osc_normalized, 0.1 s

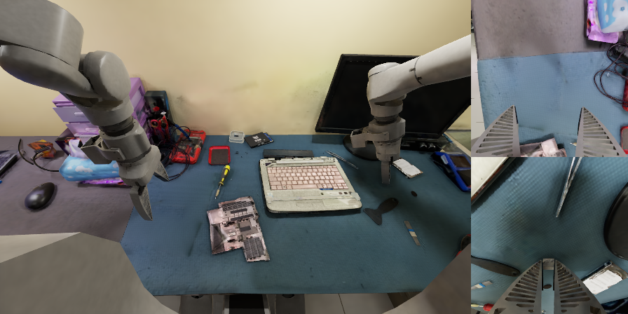R 304 -520 20, -25 -38 -89, 84 -55 0, 20. L 171 245 116, 0 0 -100, 100 -9 0, 114. Base. Head 0 44. Camera -119 24 571, 70 0 -72, 0 -100 -1

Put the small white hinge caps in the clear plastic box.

[-0.032, 0.012, 0.048, 0.009, 0.018, -0.003, 0.74, 0.000, 0.000, 0.000, 0.000, 0.000, 0.000, -0.92, 0.000, 0.000, 0.000, 0.000, 0.000]
